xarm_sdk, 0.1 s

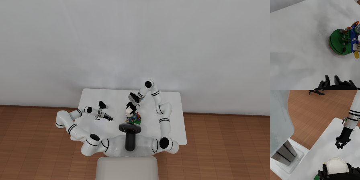R 301 17 365, -30 46 -84, 80 60 4, 54. L 301 201 152, 10 -45 -89, -68 -68 26, 17. Camera -149 -22 1473, 50 0 -86, 1 -100 1
right.set_servo_cartesian([300.8, 17.5, 364.6, 177.2, -33.2, 128.7])
right.set_gripper_position(739)
left.set_servo_cartesian([301.2, 201.3, 151.7, 163.5, -21.9, -38.9])
left.set_gripper_position(240)

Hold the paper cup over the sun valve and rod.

right.set_servo_cartesian([293.7, 28.2, 352.1, 180.3, -37.9, 125.8])
right.set_gripper_position(708)
left.set_servo_cartesian([301.1, 201.2, 151.7, 163.5, -21.9, -38.9])
left.set_gripper_position(229)
